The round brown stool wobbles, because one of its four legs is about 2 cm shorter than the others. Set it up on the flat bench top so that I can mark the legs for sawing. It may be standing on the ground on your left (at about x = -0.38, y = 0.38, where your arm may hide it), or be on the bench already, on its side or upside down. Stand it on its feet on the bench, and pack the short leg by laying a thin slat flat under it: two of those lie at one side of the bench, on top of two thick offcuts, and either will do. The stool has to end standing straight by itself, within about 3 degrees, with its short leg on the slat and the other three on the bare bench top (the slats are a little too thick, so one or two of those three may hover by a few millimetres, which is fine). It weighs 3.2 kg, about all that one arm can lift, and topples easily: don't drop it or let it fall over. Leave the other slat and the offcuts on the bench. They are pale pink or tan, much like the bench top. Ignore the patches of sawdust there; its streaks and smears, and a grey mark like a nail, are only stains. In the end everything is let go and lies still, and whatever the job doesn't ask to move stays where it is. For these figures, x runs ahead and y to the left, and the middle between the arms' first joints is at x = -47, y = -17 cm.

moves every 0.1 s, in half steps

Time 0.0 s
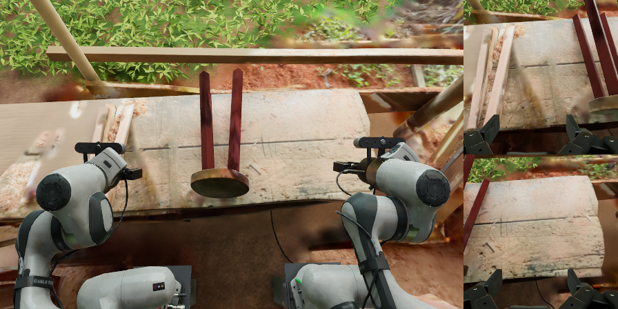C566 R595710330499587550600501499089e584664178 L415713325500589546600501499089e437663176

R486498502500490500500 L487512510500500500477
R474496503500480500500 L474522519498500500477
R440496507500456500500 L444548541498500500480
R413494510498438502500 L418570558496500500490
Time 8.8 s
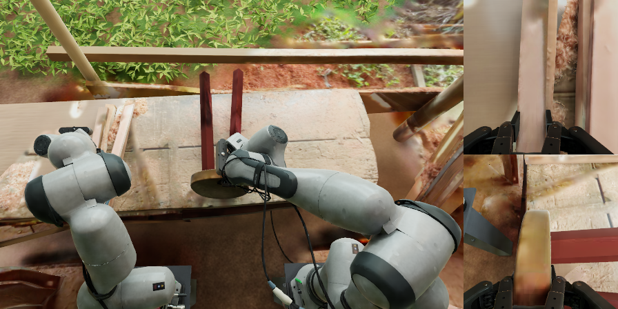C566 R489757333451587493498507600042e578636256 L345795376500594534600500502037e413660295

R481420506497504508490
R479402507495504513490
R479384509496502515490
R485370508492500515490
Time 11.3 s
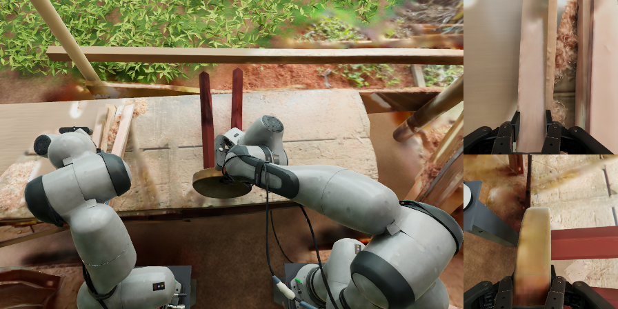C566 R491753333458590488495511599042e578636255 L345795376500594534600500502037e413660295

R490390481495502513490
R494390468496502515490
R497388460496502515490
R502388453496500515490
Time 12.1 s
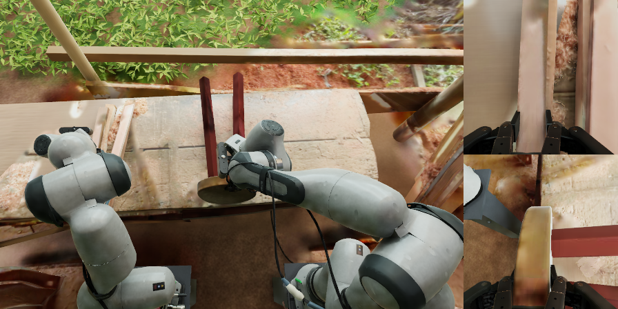C566 R496756327463591483491514599044e581636254 L345795376500594534600500502037e413660295

R478474531501506506490
R478474531501506506490e489500505
R478474531501506506519
R478474531503506506519
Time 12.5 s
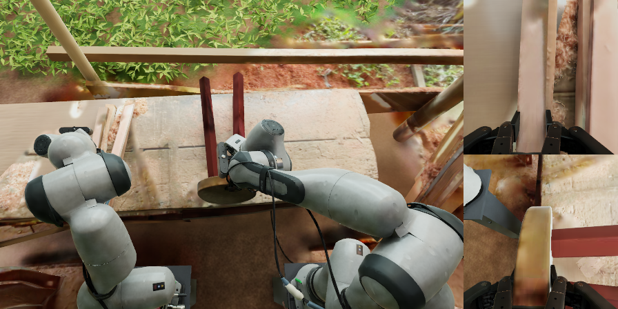C566 R496756327463591483491515599046e581636254 L345795376500594534600500502037e413660295

R478474531503506506519
R481478528502504504514
R496494521502504500505
R505508511
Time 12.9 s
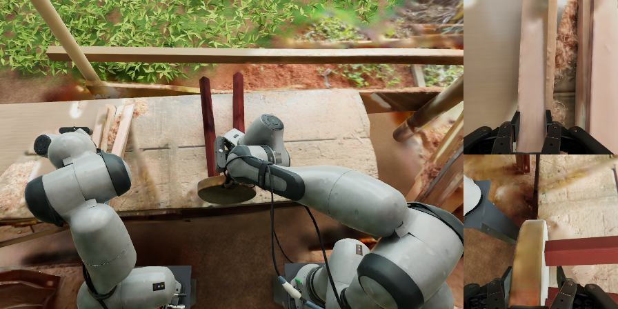C566 R492751330459590484492514599063e581636255 L345795376500594534600500502037e413660295

R509512507
R507510507
R507508509
R507508509
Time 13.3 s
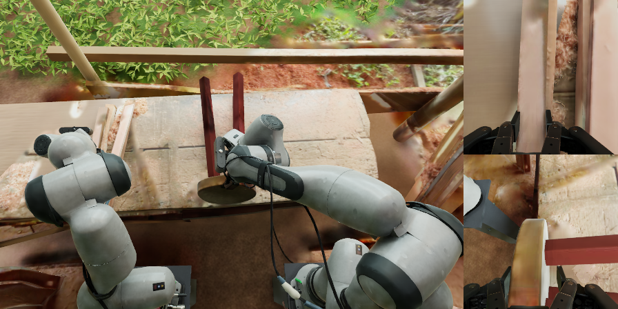C566 R492752330460590483492515599063e580636255 L345795376500594534600500502037e413660295

R507506509
R507506509
R505506509506504503500
R505508509509504507500
R503508510514506514500
R503508512519508522500
R505506511521508522500
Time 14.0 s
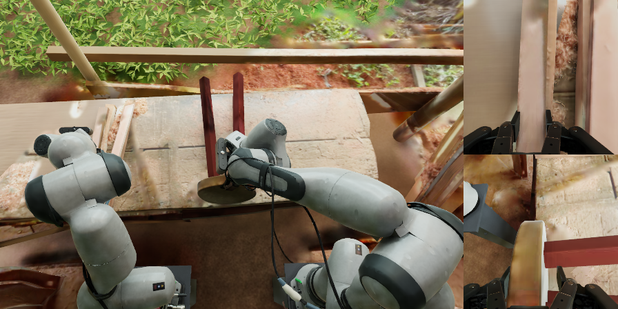C566 R491753330454588487495512599063e582636254 L345795376500594534600500502037e413660295

R507502511520508520500
R509498511516504514500
R509496509513502510500
R509494509511500507500
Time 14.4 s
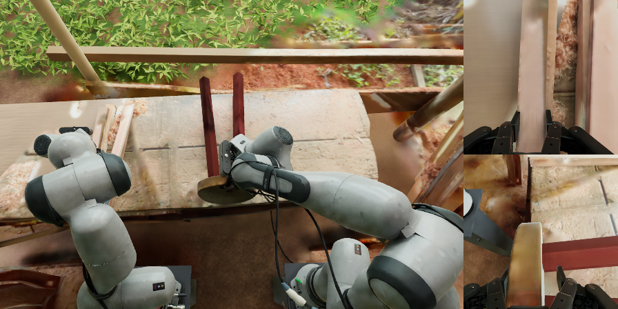C566 R491754330449586492497507600063e584636254 L345795376500594534600500502037e413660295

R509494509509500505500
R509496509508500503500
R509496509506500503500
R509496509506500503500
R509496509506500503500
R509496509506500503500
R509496509506500503500
R509496509506500503500
R509496509506500503500
R509496509506500503500
R517502504508500503500
R524510501508498503500
R532516496510496503500
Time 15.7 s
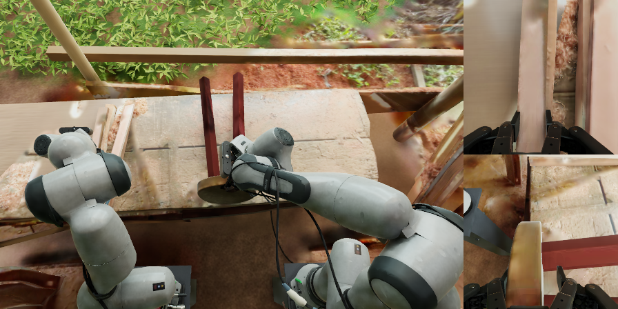C566 R492754330449586493497506600063e585636254 L345795376500594534600500502037e413660295

R535520492510496503500
R531516490509496505500
R523508489509496505500
R515500488507496505500
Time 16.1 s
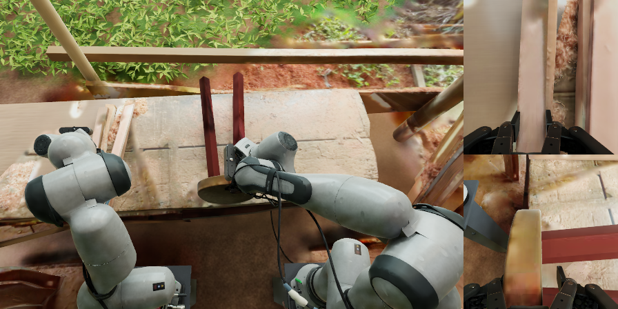C566 R496758330450587495496503600063e585636254 L345795376500594534600500502037e413660295

R509496489505496505500
R507494489505496505500
R505494489503496506500
R505494489503496506500
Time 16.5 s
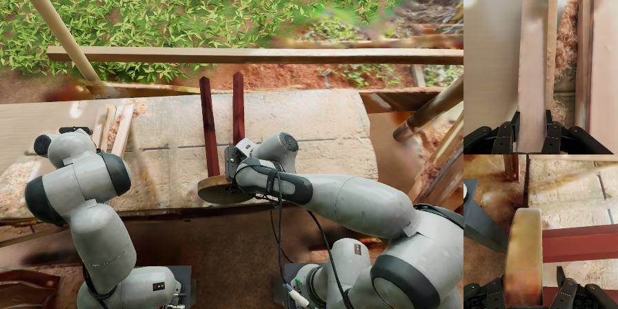C566 R496758330450586496495502600063e586636254 L345795376500594534600500502037e413660295

R505494489503498506500
R501492488
R497492488
R495492489
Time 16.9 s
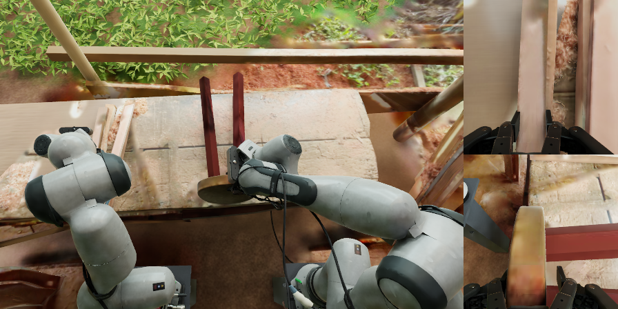C566 R497758329448586497495501600063e588636253 L345795376500594534600500502037e413660295

R495494495
R496498497
hold
hold
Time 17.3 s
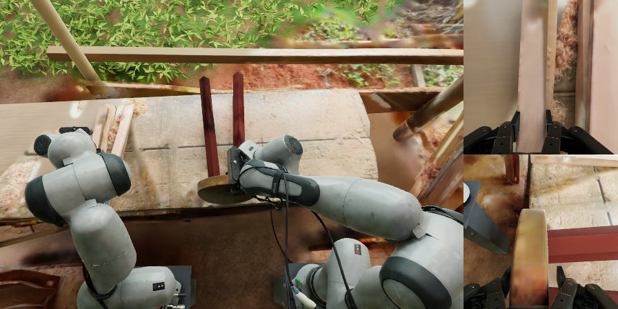C566 R497757329447585496494501600063e590636253 L345795376500594534600500502037e413660295

hold
hold
hold
hold
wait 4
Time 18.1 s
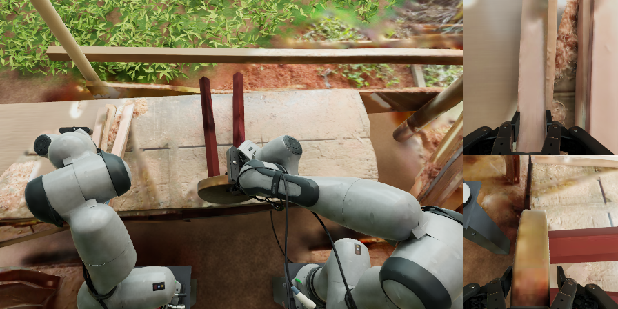C566 R497757328447585496494501600063e589636253 L345795376500594534600500502037e413660295

R496506498496500497460
R491510495492500497460
R489508495494500497460
R490504499494500497460
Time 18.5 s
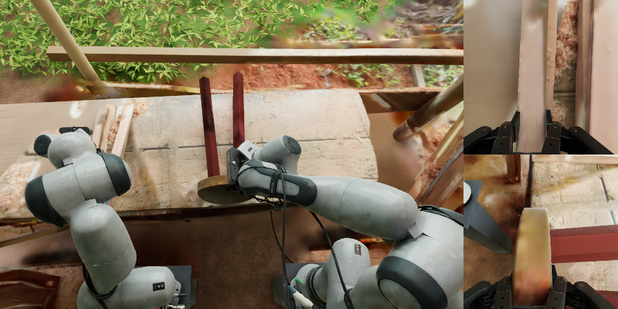C566 R497758328448585495494502600044e588636253 L345795376500594534600500502037e413660295

R492500497496500498460
R492500497496500498460
R494500497496500498460
R494500497
R494500497
R494500497
R494500497
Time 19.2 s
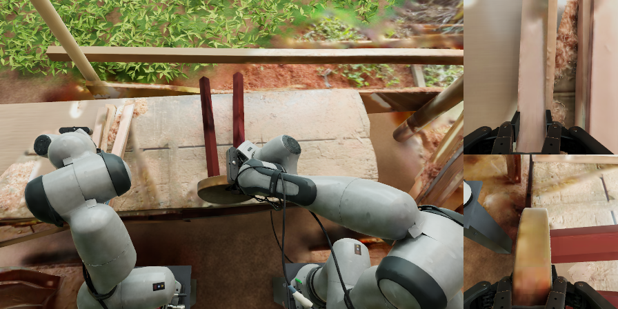C566 R496758328448585495494503600044e588636253 L345795376500594534600500502037e413660295

R494500497
R494502499
R496502498
hold
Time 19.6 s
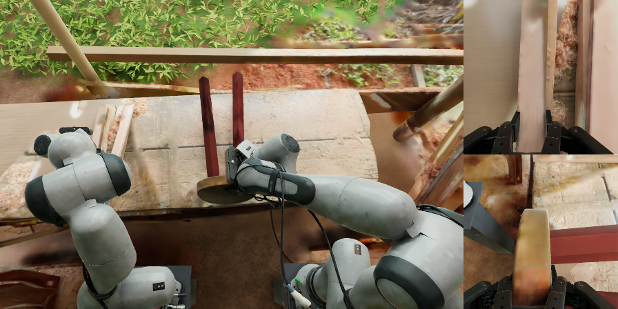C566 R496758327448585493495505600044e587636254 L345795376500594534600500502037e413660295

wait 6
R498494504
R493484507502500502490
R487474510502500504490
R484466514503500506490
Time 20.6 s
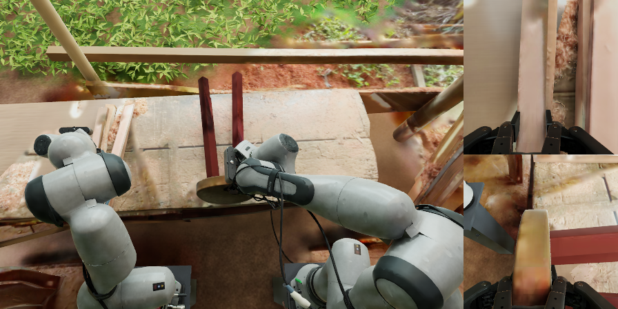C566 R495758327449585493494505600044e587636254 L345795376500594534600500502037e413660295

R480456517505500507490
R476448521505500509490
R473438525505502511490
R471430528505502511490
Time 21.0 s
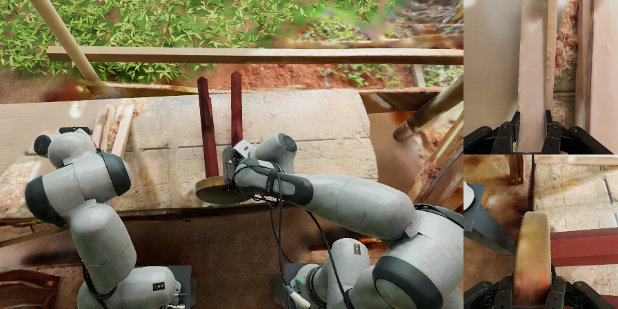C566 R494757327448585492494505600042e586636254 L345795376500594534600500502037e413660295

R471424530505502511490
R472418532504502514490
R475406527501502512490
R477394525499504512490
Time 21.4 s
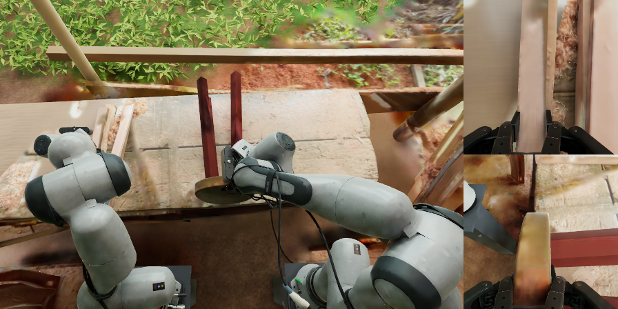C566 R493757327450586491493506600041e586636254 L345795376500594534600500502037e413660295

R480380518497504512490
R479368513496502515490
R478356505494500517490
R481348496494500519490
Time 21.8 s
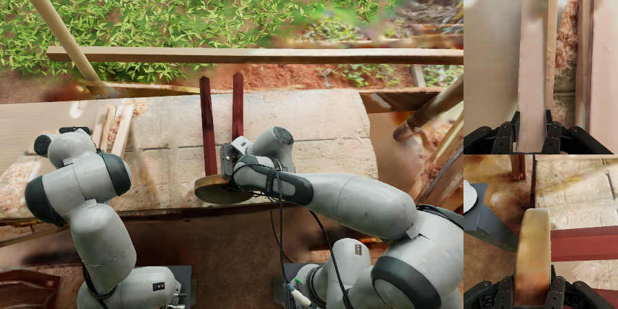C566 R494754327453587489494510599041e586636253 L345795376500594534600500502037e413660295

R484344486492500521490
R500500500500500500490
R500500500500500500490
R493498509
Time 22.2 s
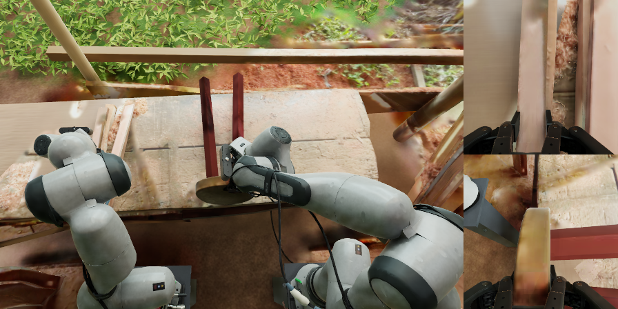C566 R495756326455589488493511599042e585636254 L345795376500594534600500502037e413660295

R495498509
R495498509e494500503
R491486509501502506490
R489474509501502508490
R485462510503502510490
R483450510503502512490
R481446510503502512490
R479440511503502512490
R479436511504502514490
R477430511504502514490
R477426509504502514490
R479422507502502514490
R478418505502502514490
R480414502502504514490
R480412500501504512490
R481408496502504514490
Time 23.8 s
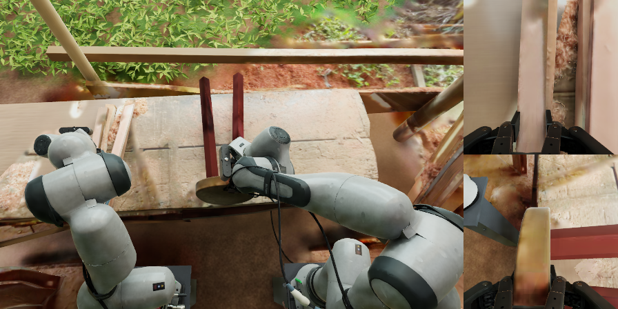C566 R495756326457589488493510599042e585636254 L345795376500594534600500502037e413660295

R483406492502504514490
R484404488500504514490
R486402486500504516490
R488400483500504516490
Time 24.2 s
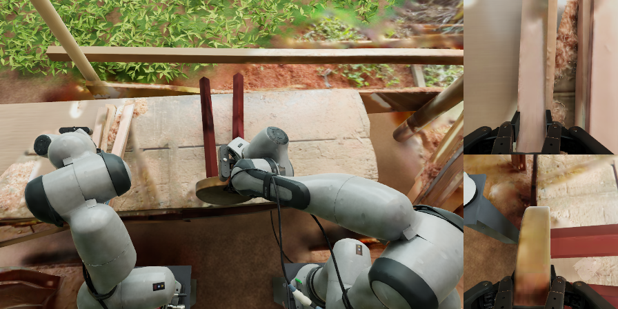C566 R495756326459590489494509599042e585636253 L345795376500594534600500502037e413660295

R491398479498504518490
R493396477498506518490
R493394475496506519490
R493392475496506519490
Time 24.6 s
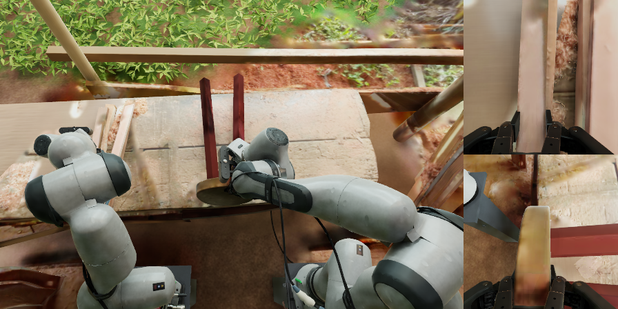C566 R496756325460591489494509599042e586636252 L345795376500594534600500502037e413660295

R493390475494506519490
R495390474494504519490
R495390474492504519490
R497390472492504517490
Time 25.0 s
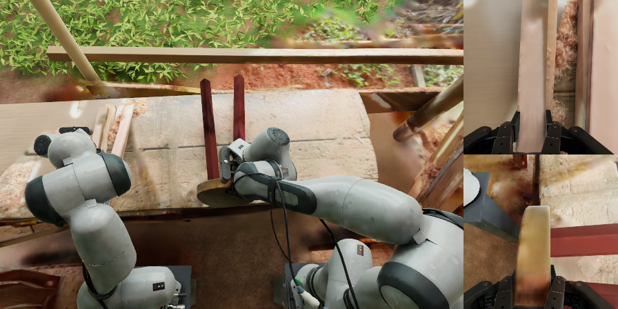C566 R497754324460591488494510599042e588636251 L345795376500594534600500502037e413660295

R496390470492504517490
R494390468490506517490
R494390468490506517490
R496392468490506517490
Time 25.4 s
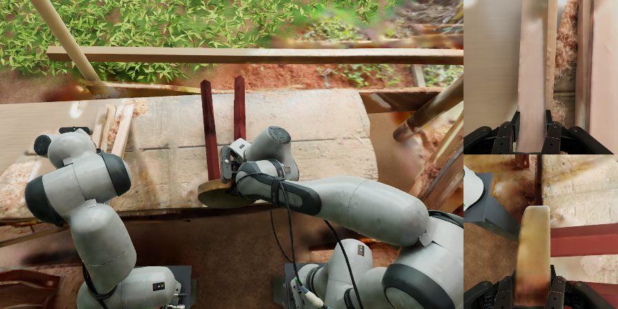C566 R498752322461591486494512599042e590636251 L345795376500594534600500502037e413660295

R496392468490506517490
R498392466490504517490
R498392466490504515490
R498394466490504515490
